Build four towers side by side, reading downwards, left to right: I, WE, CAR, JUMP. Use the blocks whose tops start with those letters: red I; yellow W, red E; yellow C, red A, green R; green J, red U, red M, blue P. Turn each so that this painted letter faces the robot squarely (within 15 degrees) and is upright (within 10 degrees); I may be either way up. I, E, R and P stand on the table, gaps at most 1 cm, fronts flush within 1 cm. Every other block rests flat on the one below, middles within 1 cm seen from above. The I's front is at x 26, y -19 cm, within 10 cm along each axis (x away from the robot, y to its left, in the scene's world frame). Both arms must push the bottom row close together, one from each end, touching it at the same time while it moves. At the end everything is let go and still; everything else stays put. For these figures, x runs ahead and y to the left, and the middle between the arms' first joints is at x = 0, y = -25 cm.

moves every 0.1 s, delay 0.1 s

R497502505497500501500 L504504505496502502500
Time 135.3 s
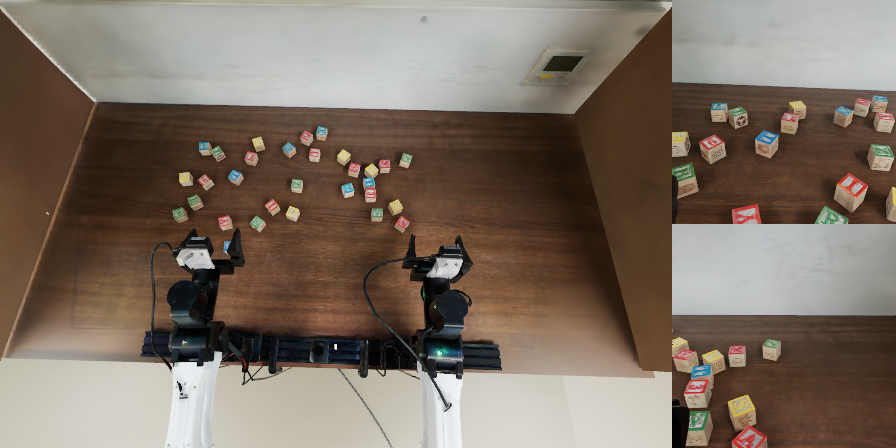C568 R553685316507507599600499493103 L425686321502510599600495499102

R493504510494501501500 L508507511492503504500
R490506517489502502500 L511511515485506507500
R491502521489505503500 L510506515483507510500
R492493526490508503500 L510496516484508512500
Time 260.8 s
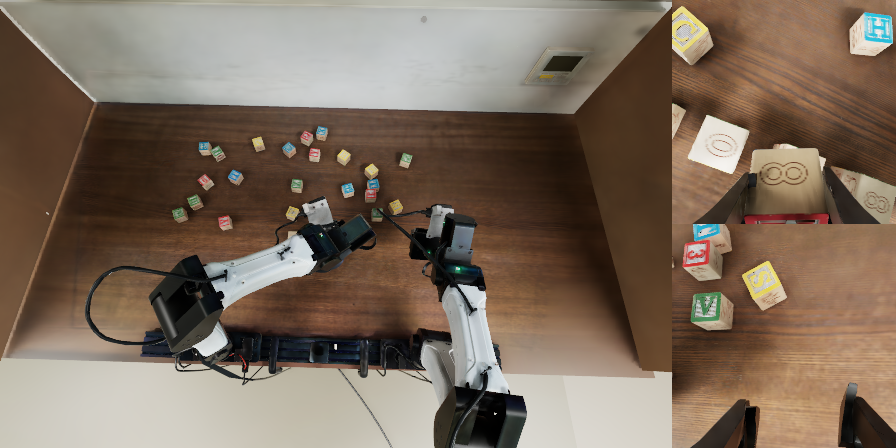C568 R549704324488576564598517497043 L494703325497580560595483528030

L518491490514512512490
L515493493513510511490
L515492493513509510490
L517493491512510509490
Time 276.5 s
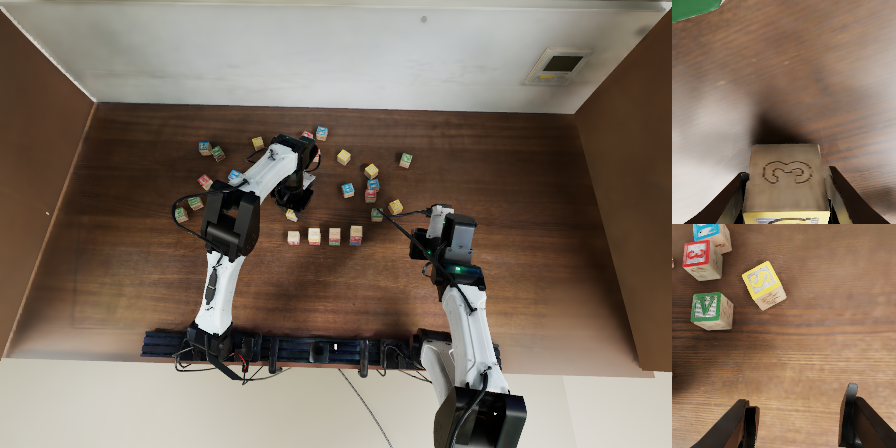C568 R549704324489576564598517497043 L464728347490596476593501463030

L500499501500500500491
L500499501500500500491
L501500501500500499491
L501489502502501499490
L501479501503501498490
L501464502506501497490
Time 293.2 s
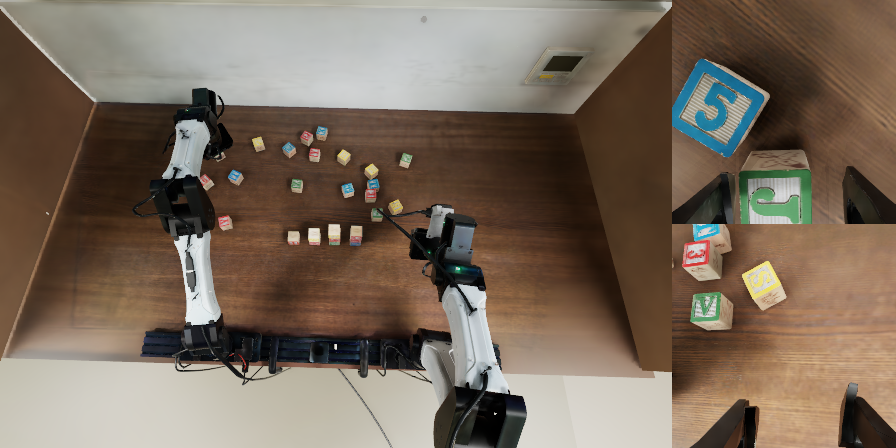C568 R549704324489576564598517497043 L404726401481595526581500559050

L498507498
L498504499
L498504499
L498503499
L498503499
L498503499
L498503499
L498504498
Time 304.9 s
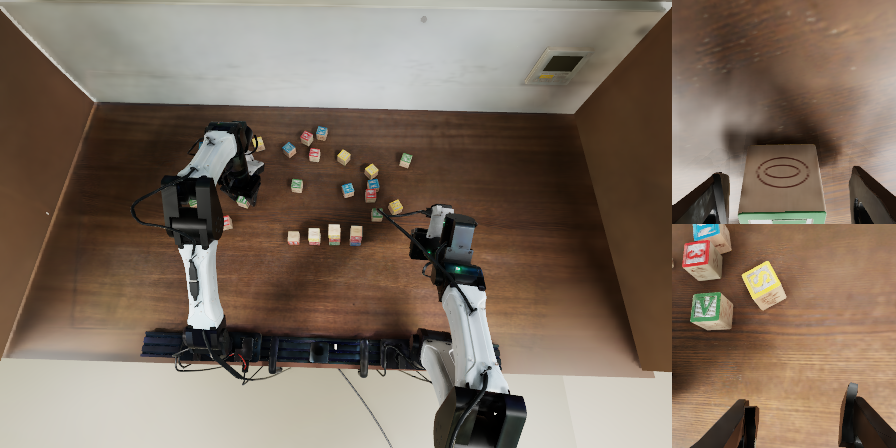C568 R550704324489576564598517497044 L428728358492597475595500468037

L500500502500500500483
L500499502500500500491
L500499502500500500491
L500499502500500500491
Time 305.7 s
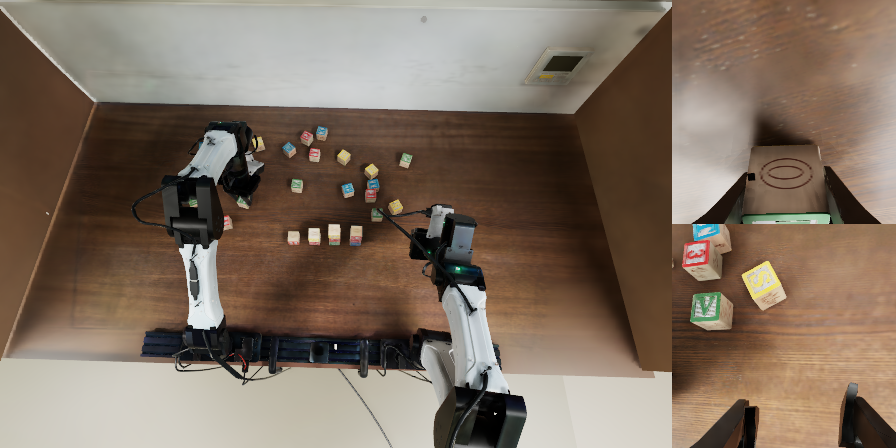C568 R550704324489576564598517497044 L428728357492596474595499468030

L508440496515499499490
L516438488519498498490
L525448478519497498490
L534461475517496497490
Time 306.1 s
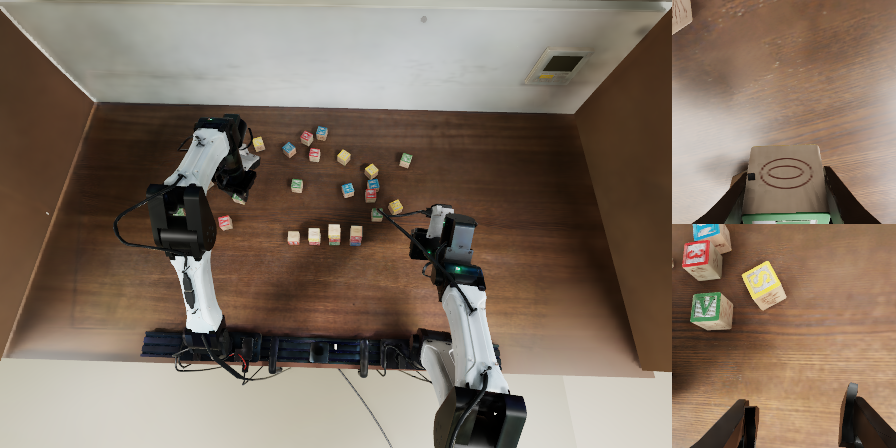C568 R550704324489576564598517497044 L430713354492599488595503468030

L536471474514495497490
L537475474514494496490
L537475475515493496490
L538475475515492495490
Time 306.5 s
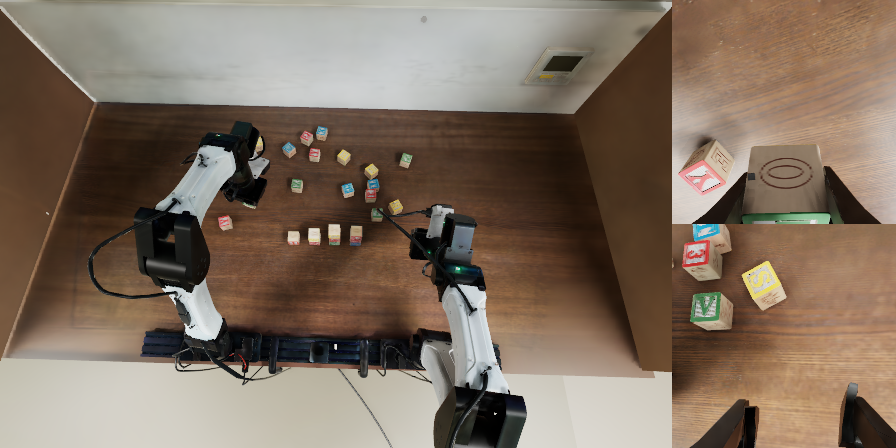C568 R550704324489576564598517497044 L441707347494600503595506469030

L538476475515492495490
L537479475516491495490
L535480475515491496490
L534481476515491497490
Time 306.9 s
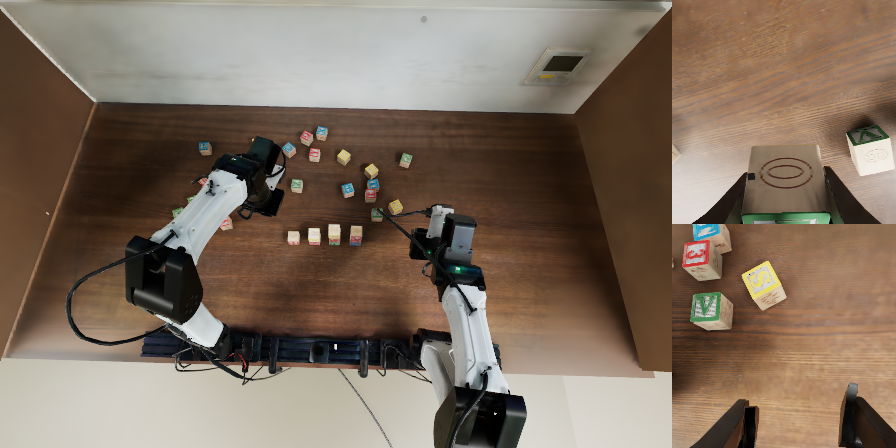C568 R550704324489576564598517497044 L455702339499598518596506473030

L534482478516490497490
L532483478516490496490
L531484478516490496490
L530484479516489496490
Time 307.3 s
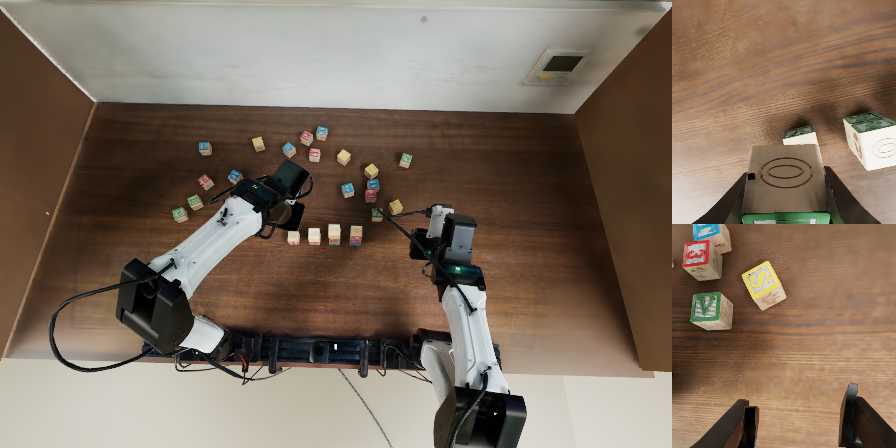C568 R550704324489576564598517497044 L468698332501595532597507476030

L530485481516489496490
L529486482517489496490
L529486483518489495490
L528486483518489495490
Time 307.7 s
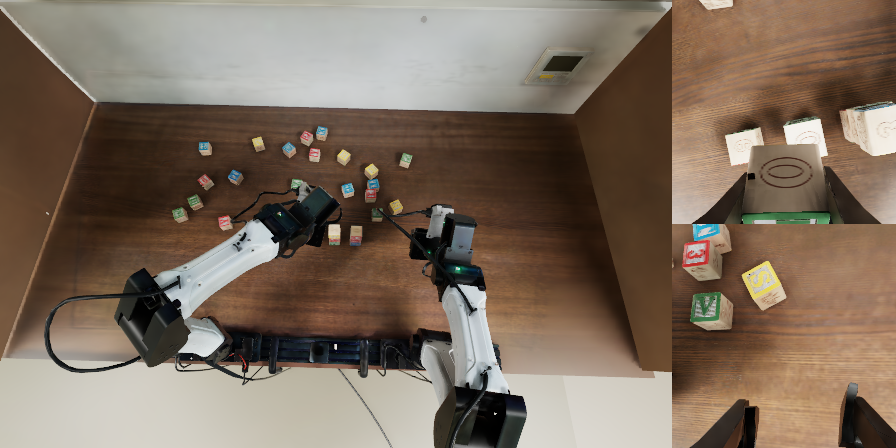C568 R550704324489576564598517497044 L481696325502589545598508480030

L528486484518489495490
L529489485518489495490
L530492488517489495490
L530494491517489495490
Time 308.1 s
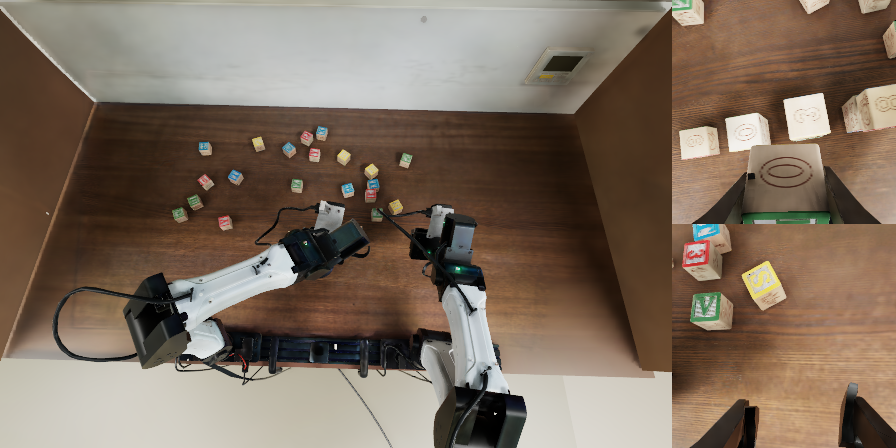C568 R550704324489576564598517497044 L493696318502582558598508485030

L529491495517490493490
L527488498517491492490
L522487499515492493490
L515487500512493494490
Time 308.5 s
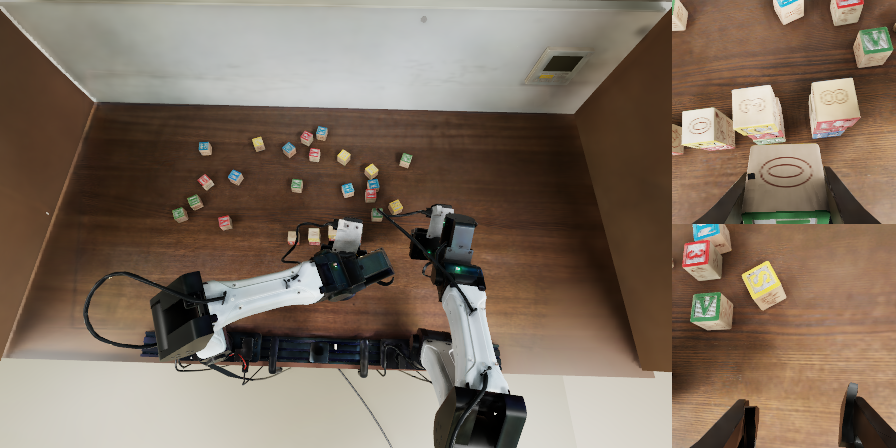C568 R550704324489576564598517497044 L502697315500574568599508490030

L513488501511494493490
L512490502510495493490
L512491501508496494490
L510492501507497495490
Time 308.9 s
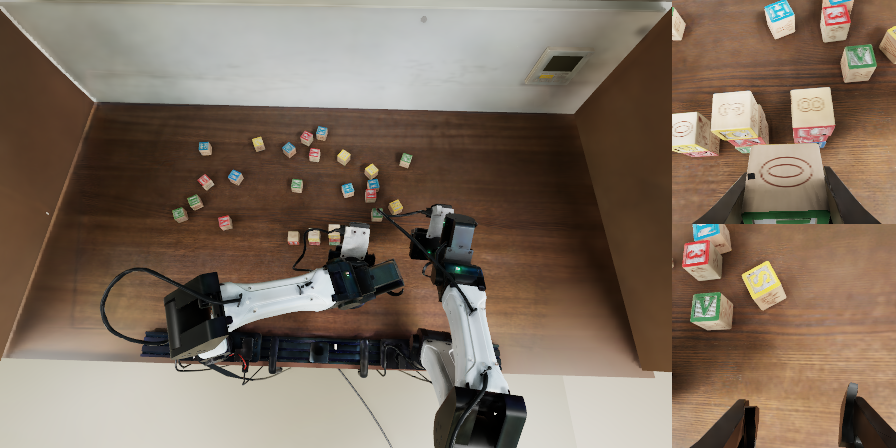C568 R550704324489576564598517497044 L505698314500569572600507494030

L511492500507497495490
L511492500507497495490
L512492500507497495490
L509491500506497494490
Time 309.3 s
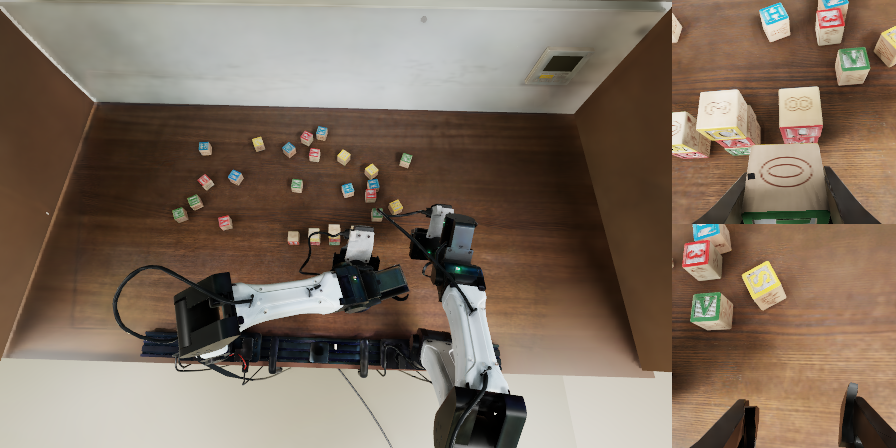C568 R550704324489576564598517497044 L507699314499567575600507495030

L506489501505498494490
L504488501505498495490
L503489500504499496490
L503489500504499496490
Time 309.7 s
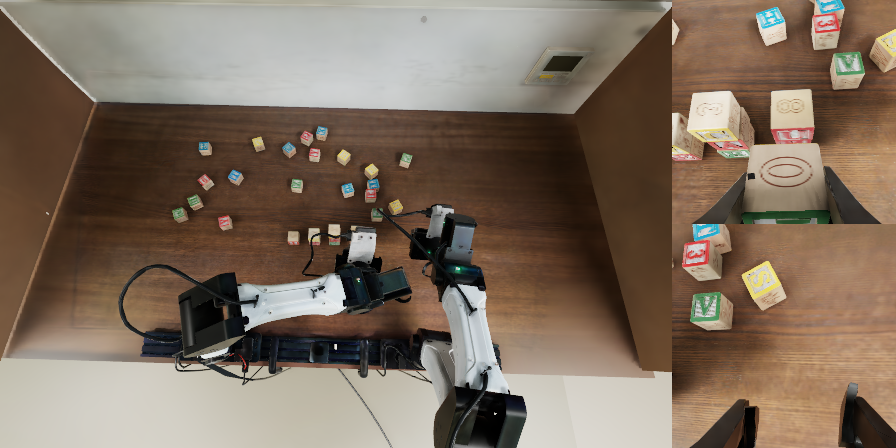C568 R550704324489576564598517497044 L508699314499565576600506496030

L503490500503499496490
L502491500503499496490
L502492500502499497490
L501493500
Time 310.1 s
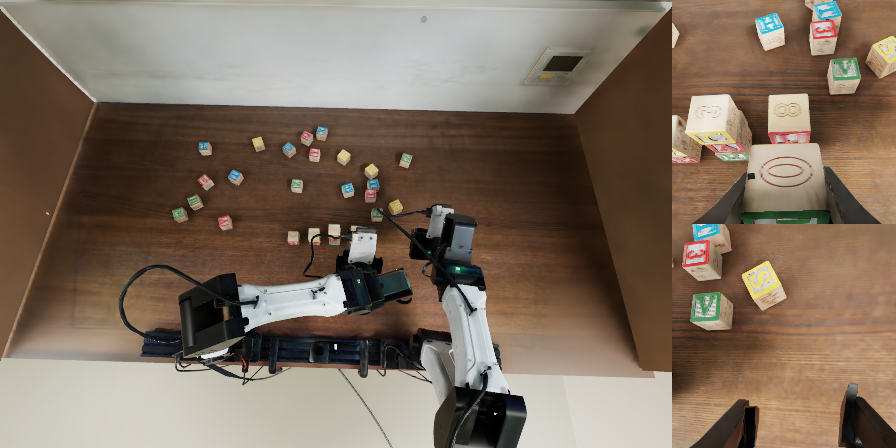C568 R550704324489576564598517497044 L509698314500563577600504497030

L500494500
L500494500
L500495500
L500495500
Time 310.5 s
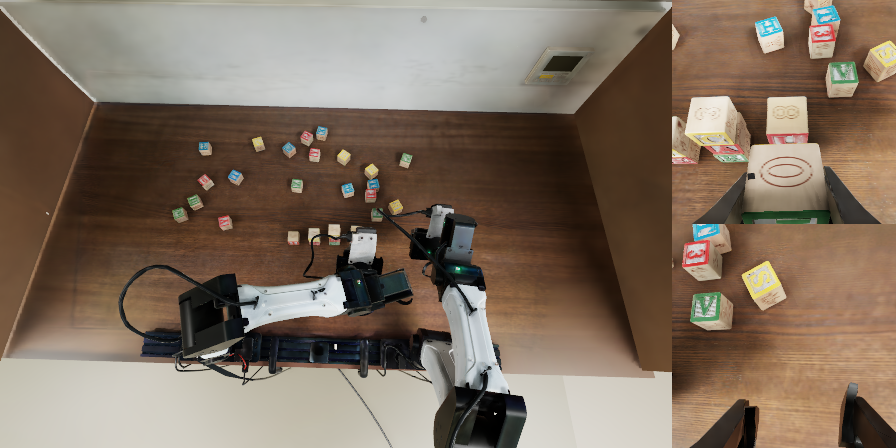C568 R550704324489576564598517497044 L509697314500563578600503497030

L499497500
hold
hold
hold
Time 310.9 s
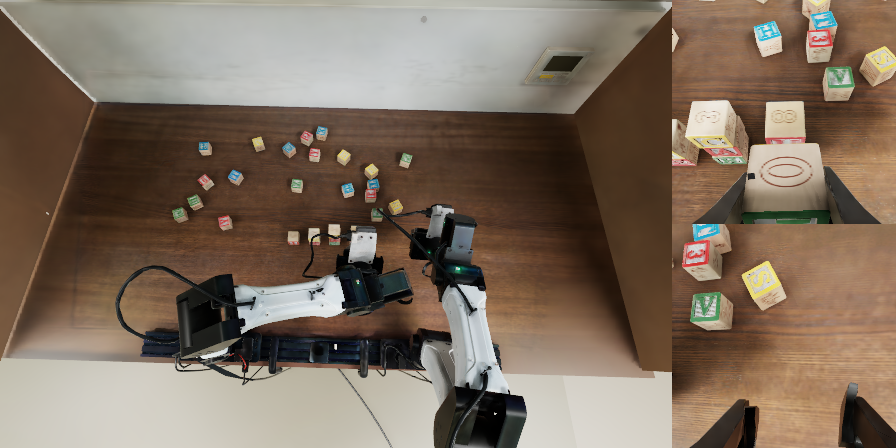C568 R550704324489576564598517497044 L509696314501563578600502497030

hold
L500502508506500499490
L500502515513500498490
L494506521517499501490
L486511522518499507490
L484512524519499509490
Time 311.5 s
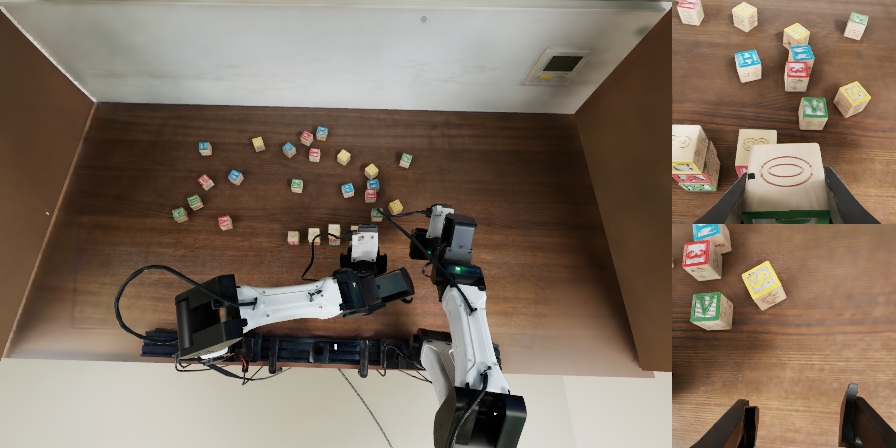C568 R550704324489576564598517497044 L514694319509549587599488497030

L481514525519498511490
L480517524518497514490
L481522522516497517490
L481528515509498520490
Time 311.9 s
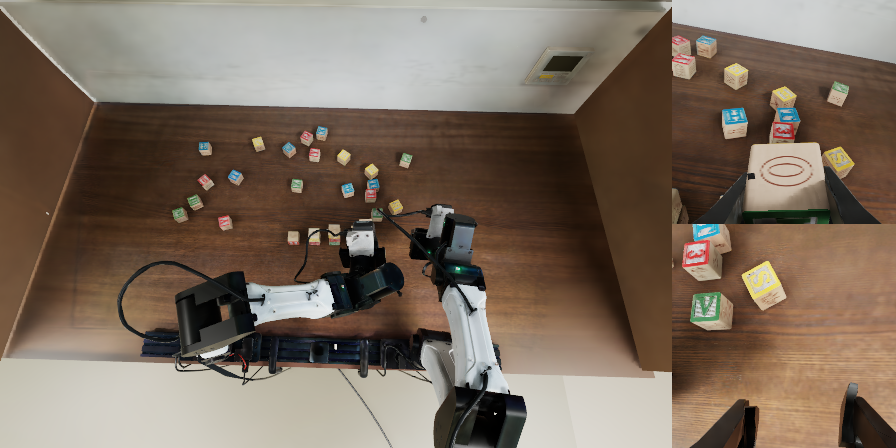C568 R550704324489576564598517497044 L514690327509525596597477496030

L482531507502499523490
L487525503499500518490
L490522502498500512490
L491522502498499510490
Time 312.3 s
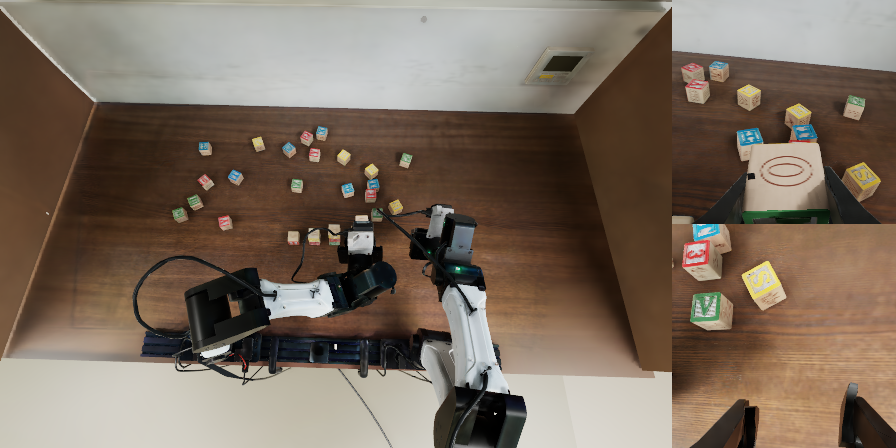C568 R550704324489576564598517497044 L512692328506522597599489496030

L491522502498499509490
L493519502498500507490
L495517501498500505490
L499514501498500504490
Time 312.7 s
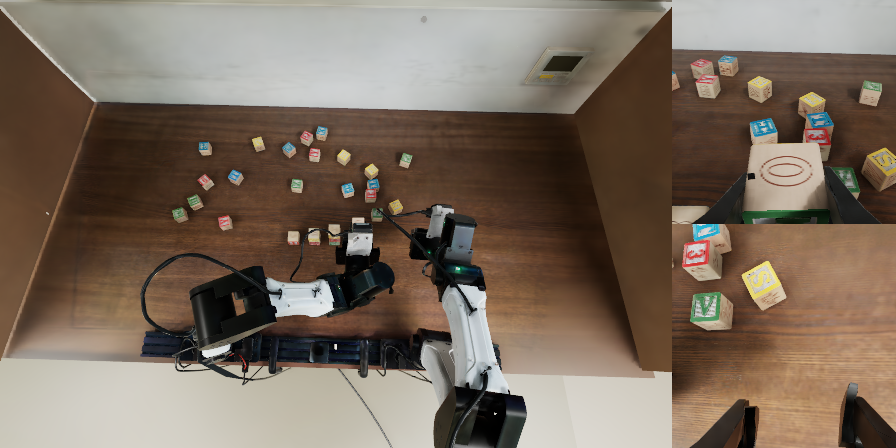C568 R550704324489576564598517497044 L509698329503524597600497497030

L501513500498500503490
L501511500
L501509500499500501490
L501509500499500501490
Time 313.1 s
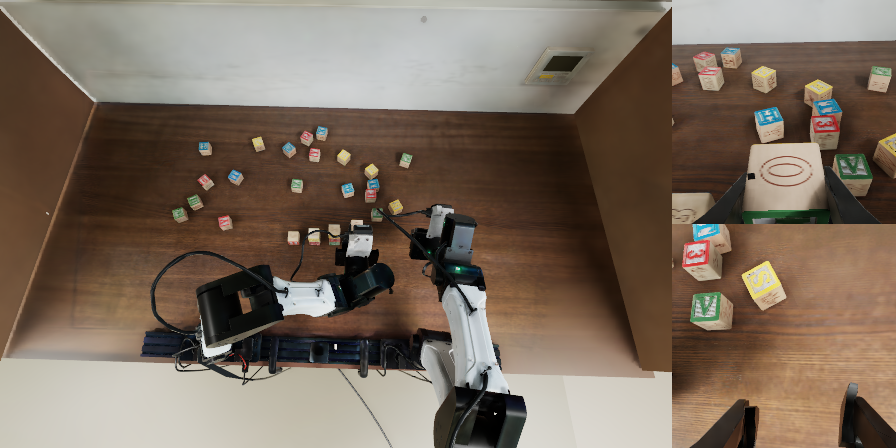C568 R550704324489576564598517497044 L509702329502525597600501497030

L501508500
L501507500
L502506500499500500490
L501505500
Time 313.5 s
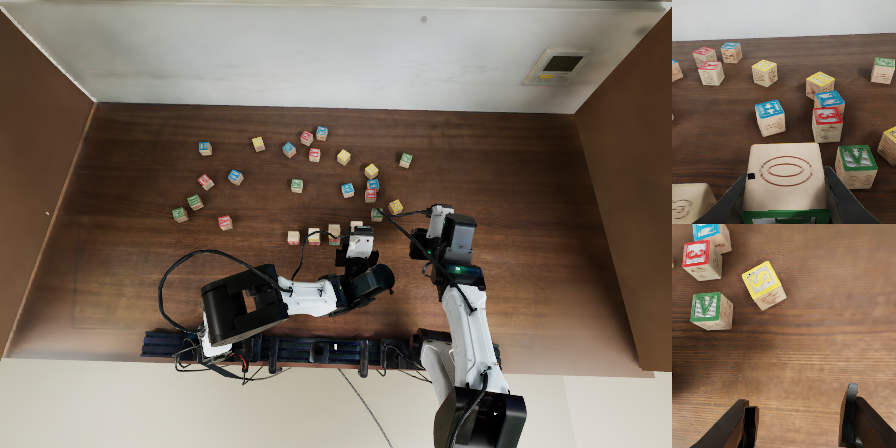C568 R550704324489576564598517497044 L509704329502526597600502497030

L501503500
L501502500
L501502500
L501502500
L501502500
L501502500
L502502500
L502502500
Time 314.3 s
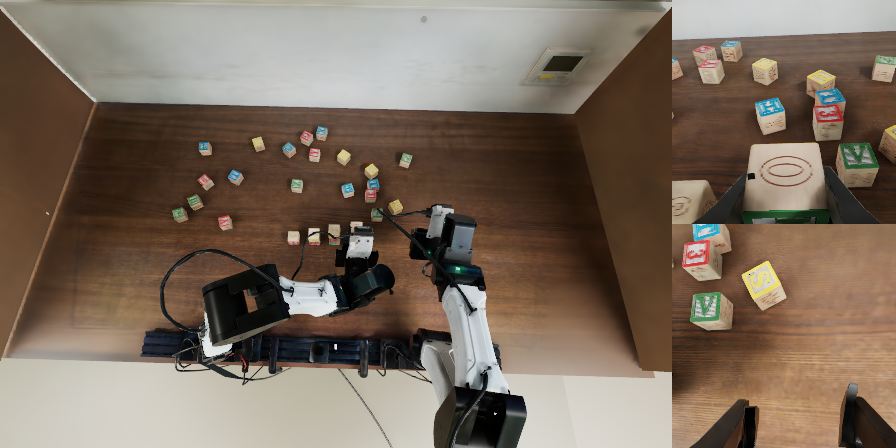C568 R550704324489576564598517497044 L509704329502526597600502498030

L502501500
L502501500
hold
hold
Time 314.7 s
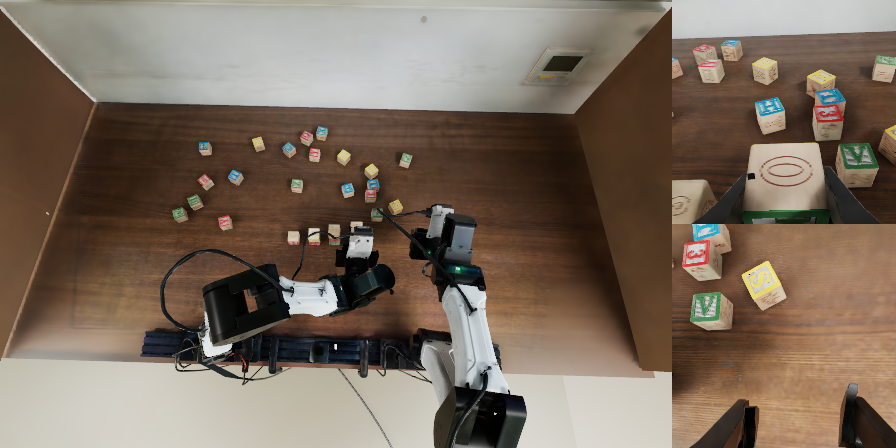C568 R550704324489576564598517497044 L509704329501526597600502498030

L501501500500501500515
L501501500500501500515
L501500500500501500510
L501496500
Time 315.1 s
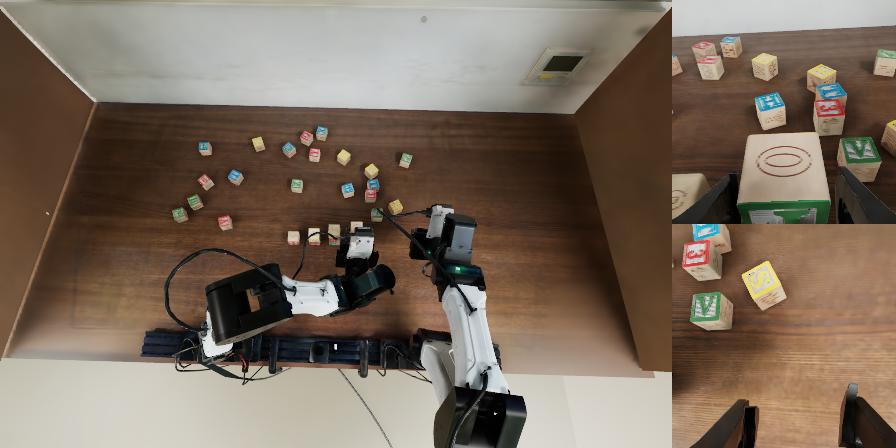C568 R550704324489576564598517497044 L509706329501527596600504497044

L500495500
L500495500
L500485500502500497500
L499474500502500494500
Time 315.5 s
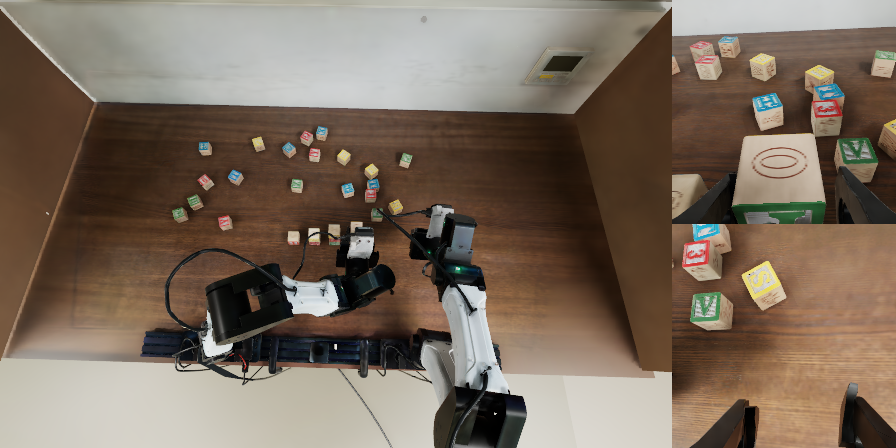C568 R550704324489576564598517497044 L510706329502526596600503497044

L499463500504500491500
L499455500505500488500
L498453497503500492500
L497453494502500496500
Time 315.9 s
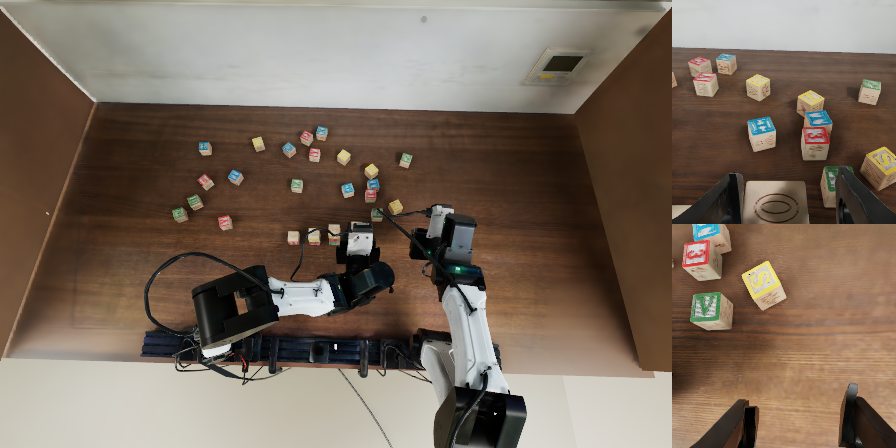C568 R550704324489576564598517497044 L510695329504523597600495497044

L500461494502500496500
L491476496500500492500
L477493495497501492500
L476501494496501493500
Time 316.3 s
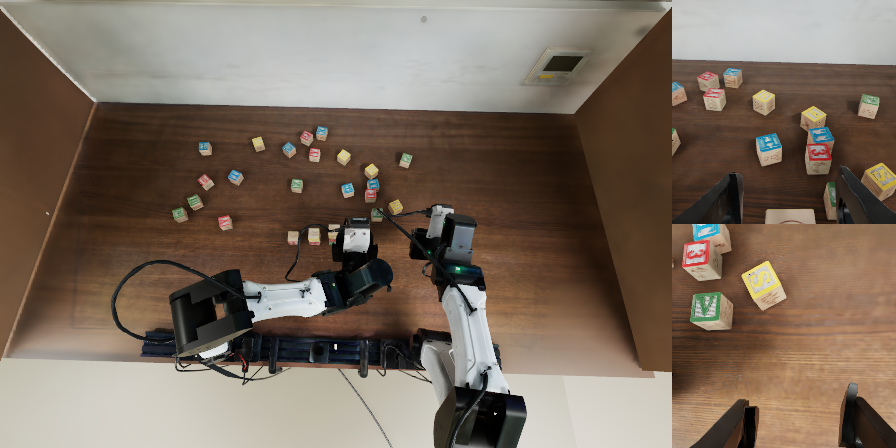C568 R550704324489576564598517497044 L506689327505525597600494496044

L471508496494502493500
L468513496493503492500
L463516495492503492500
L477509496494503492500
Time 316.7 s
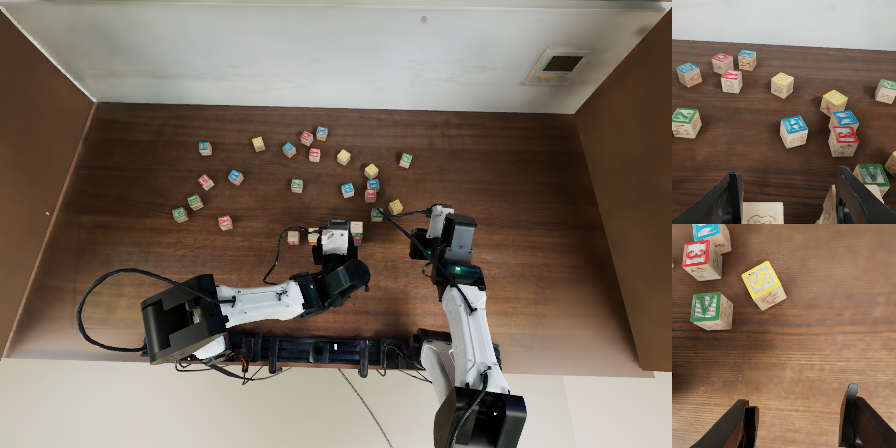C568 R550704324489576564598517497044 L494694327507531595600491496044

R495502499501500501500 L478509496494503491500
R490505498501500502500 L474512495493504491500
R486509496502500503500 L466516495491504491500
R488510494500500503500 L479511496493503492500
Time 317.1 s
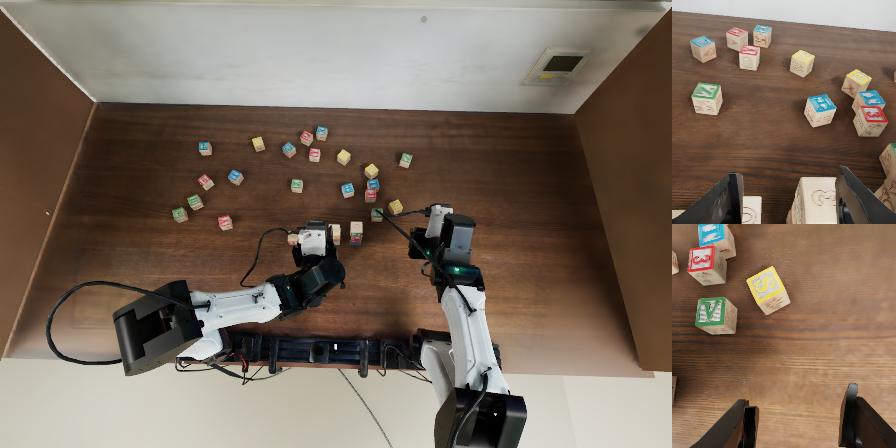C568 R547704325487574566598518499044 L483699326510538592599486495044

R486513493501501504500 L480512495493504492500
R481515494502501505500 L476516494492504492500
R476519491502501506500 L467519494491504492500
R484516492500502505500 L481512495494504493500
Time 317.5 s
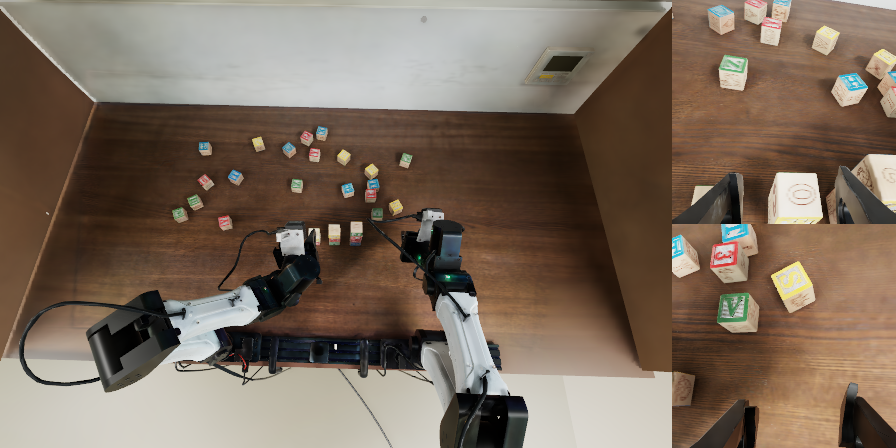C568 R541707324483571569597522502044 L473704326513545588598481495044

R485515492500503505500 L482513495494506493466
R482515494502503506500 L478516495493506493466
R478519492502502506500 L471520494491506494484
R486517492499503505500 L484514494493507495500
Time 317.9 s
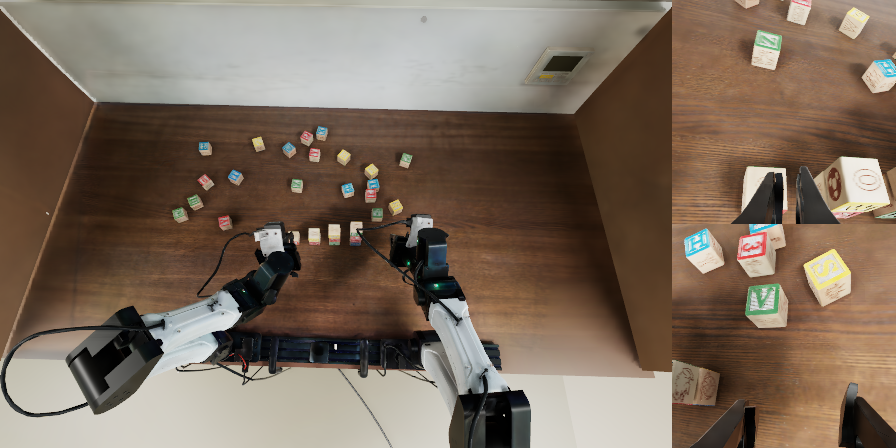C568 R534711323478566572596527504044 L462709325516551585596474497009

R487517492499503505465 L489514493493509495500
R486517494500503505465 L490516493493509496500
R485520492499502504484 L488516493493508496500
R489521492497503503500 L493513493494508496500
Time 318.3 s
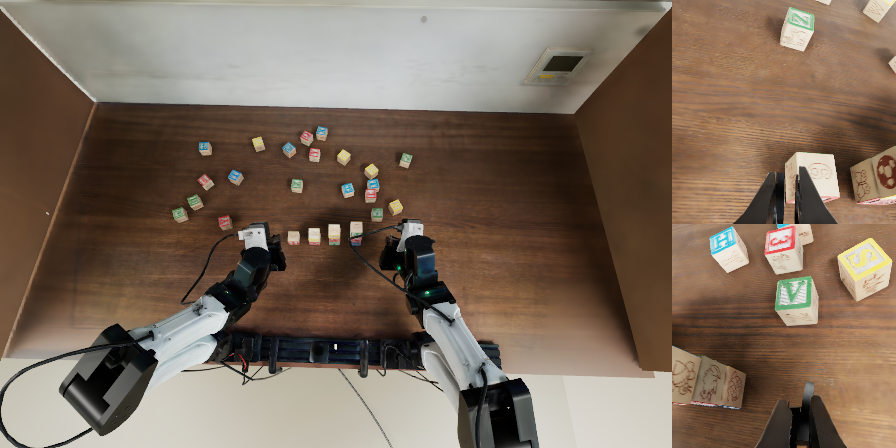C568 R529713323475563574595532505009 L455714325521556580595470497009

R493517493498503502500 L496509494495508496500
R494515494498503502500 L499509495496507497500
R495514495498503502500 L501509495496506498500
R495515495498502502500 L501510495496506498500
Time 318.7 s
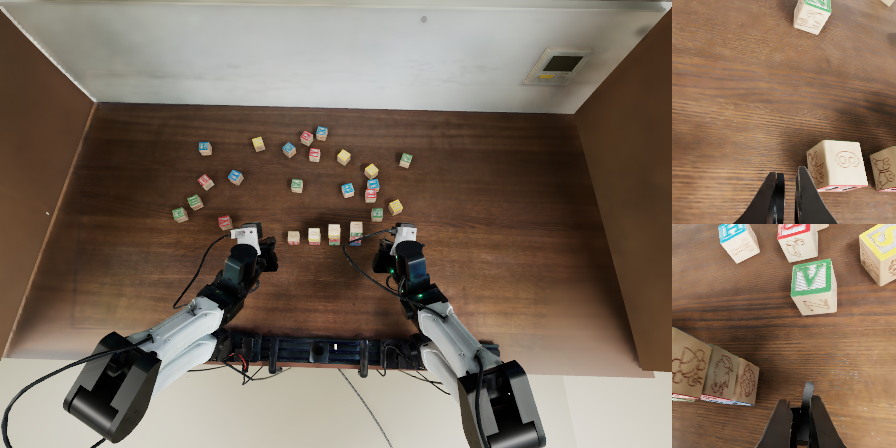C568 R525716323474561575594535504009 L452716325525559577594467495009

R496515495 L500509497497505498500
R496515494498502501500 L499510497497504498500
R496513495 L500509496497504498500
R499511494 L501507496497503499500
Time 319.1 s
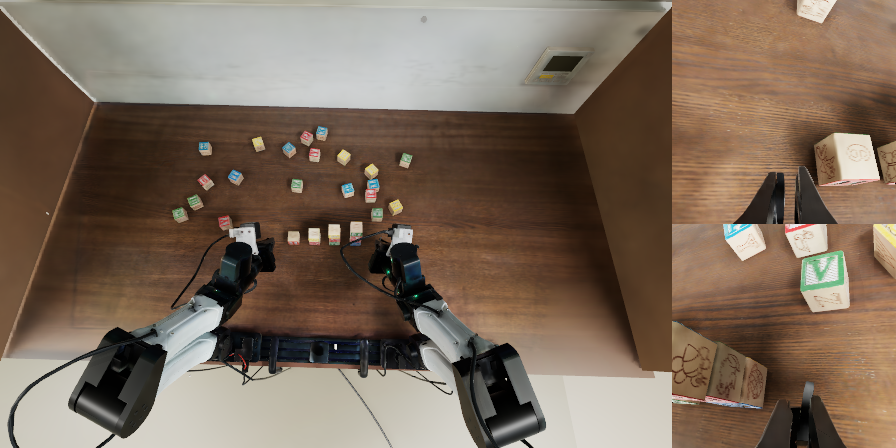C568 R523718323473560576593537505009 L451719325528561574593465494009

R501510494 L503504497498503499500
R502508495 L502502497
R501507495 L502502498
R501507495 L501501498
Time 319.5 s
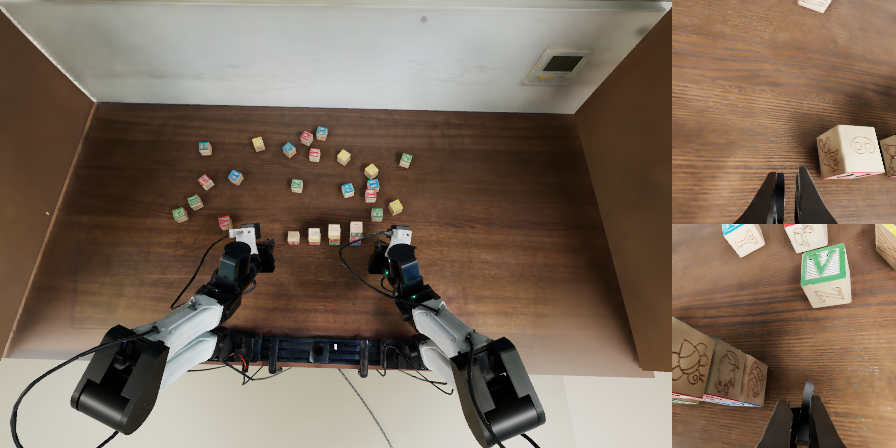C568 R523719323473560575593537503009 L451720324529561573593464493009

R501507495 L501501498
R501506496
R501503498
hold
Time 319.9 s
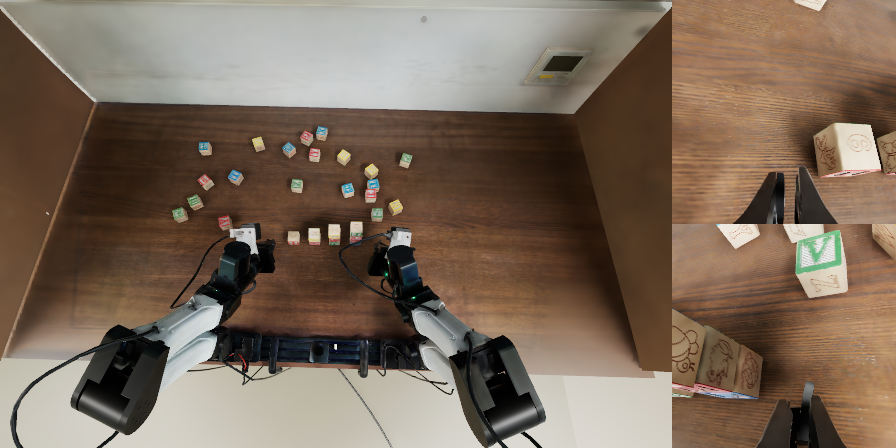C568 R523720321474561575593537502009 L452720324530561573593464492009

hold
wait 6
R499504507501499501500 L500505507
R499508514 L500509514
R499514516 L501515518
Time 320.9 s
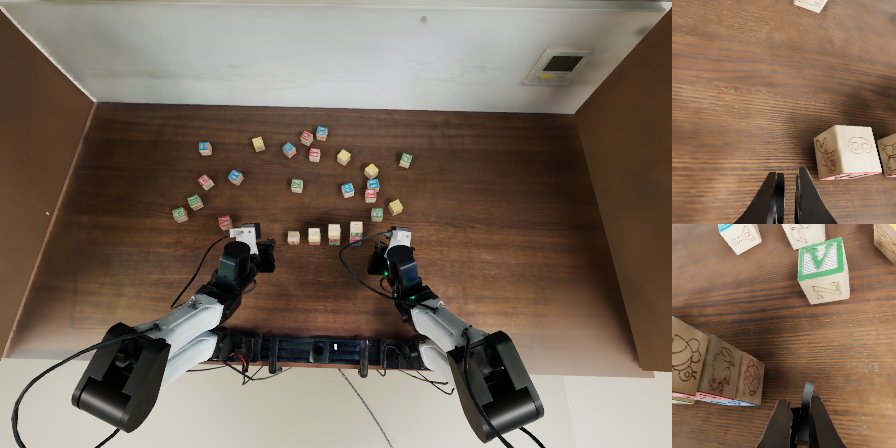C568 R523721324474560576593537502009 L451721326530561573593464493009

R500514518 L502514521
R498504516 L504505518
R492498518502498501500 L509500518
R487494520504498501500 L513497519504501499500
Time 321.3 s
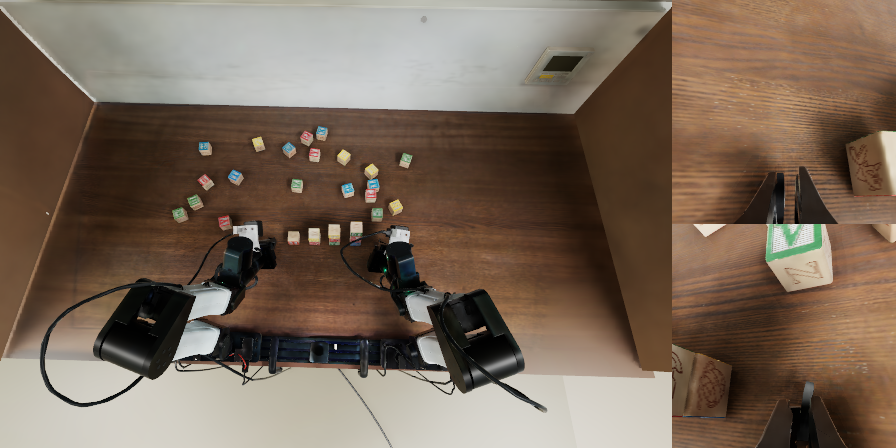C568 R524727325476563574593536500009 L451727328529564571593465494009

R487495518503498501500 L512498517503501499500
R487496514502498501500 L513498514
R488494514503499501500 L513497513503500499500
R488494514503500501500 L514496513503499499500
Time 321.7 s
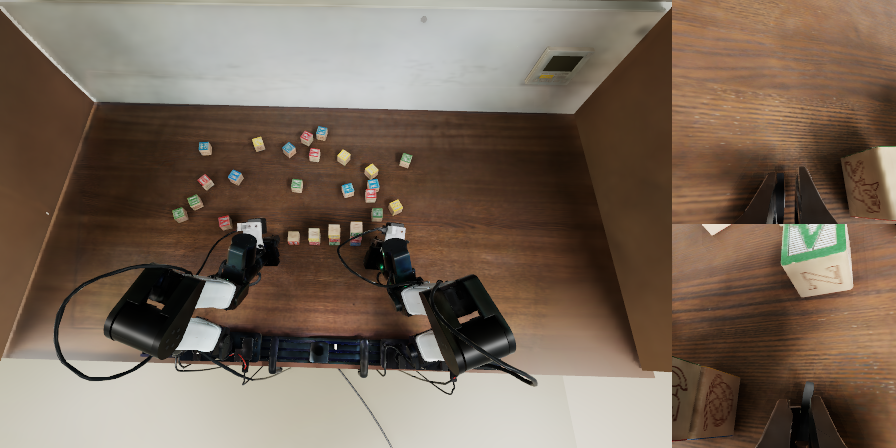C568 R521729327474563573593536502009 L454728330531563571593464491009

R490493514503500501500 L510496512503498499500
R490493513503501501500 L509497511502497499500
R489493513504501501500 L510497511502497499500
R489493513503501502500 L511498510502497499500
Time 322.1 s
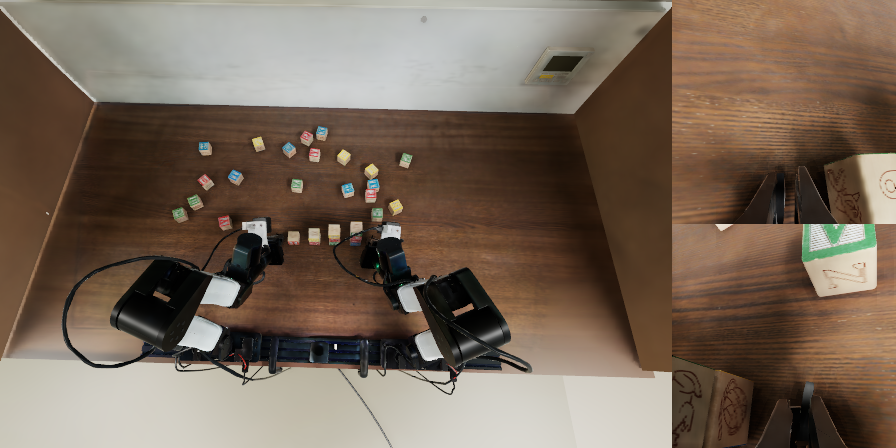C568 R518729328473563573593536503009 L457728331531563571593465490009

R493493512503501501500 L508498509502497499500
R495493511503501501500 L505498509501497499500
R496493510 L504498508
R496493510 L504498508
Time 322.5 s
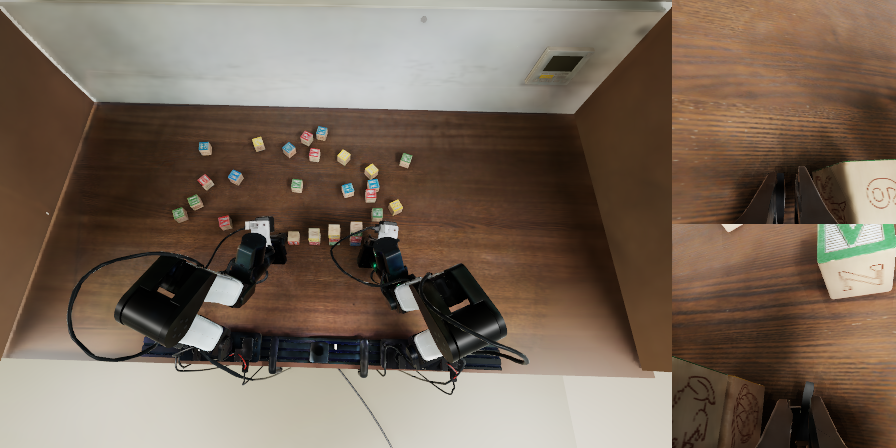C568 R518729329474562574593536503009 L458728332531562572593465491009

R496493510 L503498508
R496493510 L504498507
R496494508 L503498505
R498496505 L501498504
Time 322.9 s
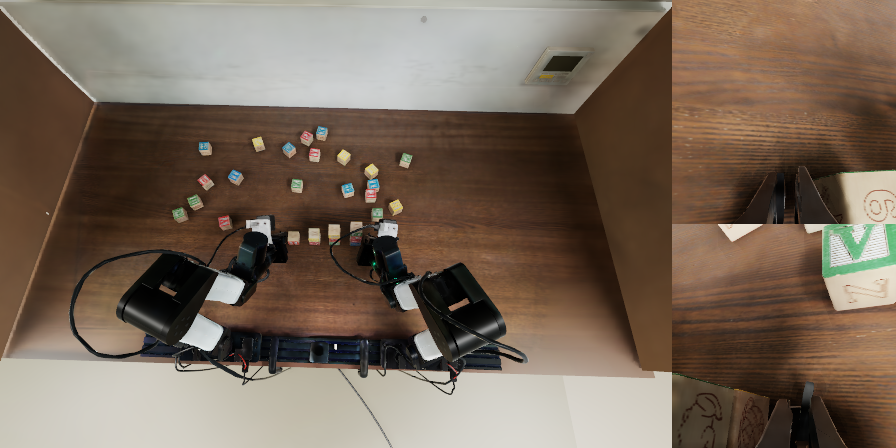C568 R517728331474561575593537503009 L459728333530562573593464491009

R499498503 L500499503
hold
hold
hold
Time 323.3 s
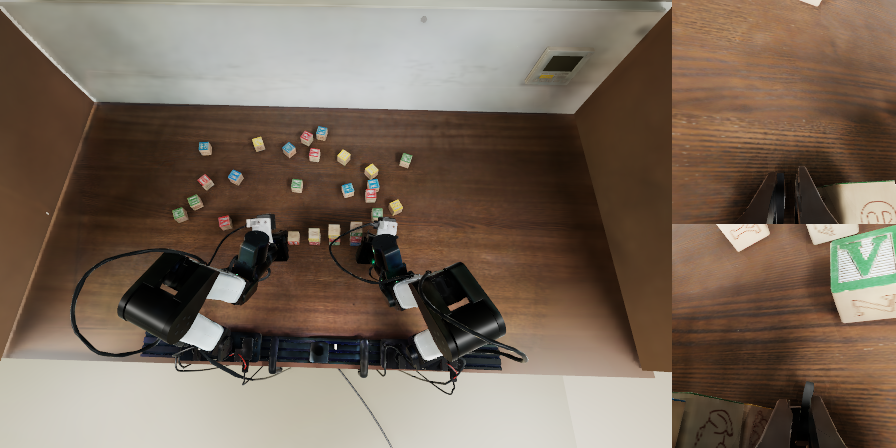C568 R517728331473560575593537503009 L459728334530562573593464492009

hold
R499500500 L502499500
R497500500 L503500500
R495500499 L506499500
R493501499 L507500500
R492501499 L508500500
R492501499 L507501500
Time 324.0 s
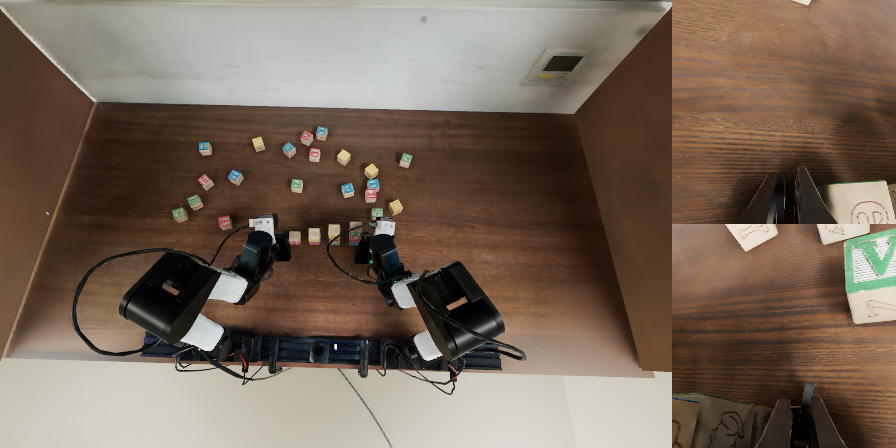C568 R514728331473560575593537504009 L461728334530561573593464492009

R492500500 L508500500
R492501499 L507500500
R493502499 L507500500
R493502499 L507500500
